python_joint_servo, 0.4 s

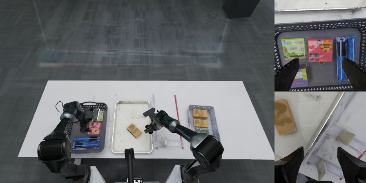R joints 40 91 -54 -6 50 10, 247 -124 96, 14 2 -99, 50 -87 5, 73. L joints 5 91 -55 -14 61 102, 271 275 115, -1 -15 -99, -100 4 1, 89. Camera -84 -18 1031, 54 0 -84, -1 -100 -1
right.servo_j([0.690, 1.582, -0.946, -0.109, 0.874, 0.177])
right.gripper.move(0.073)
left.servo_j([0.089, 1.585, -0.965, -0.243, 1.060, 1.783])
left.gripper.move(0.089)

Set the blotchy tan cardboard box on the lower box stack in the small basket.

right.servo_j([0.838, 1.798, -1.177, -0.097, 0.939, 0.168])
